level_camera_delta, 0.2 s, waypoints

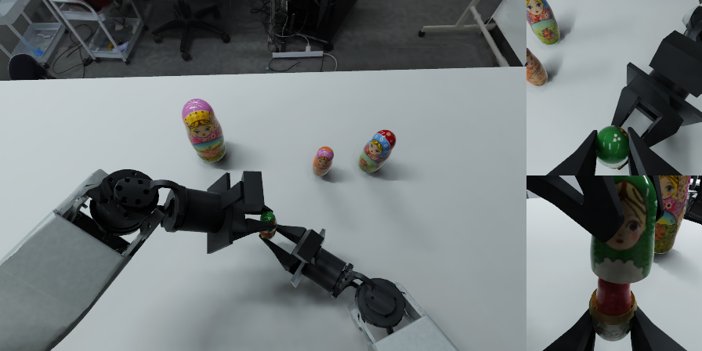R -5 491 119, -81 15 57, 57 -2 82, 26. L -8 415 123, 79 61 7, 9 0 -100, 23. Camera 559, -3 90 44, 100 3 0

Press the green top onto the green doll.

R499497500501500501490 L502506498500500500491
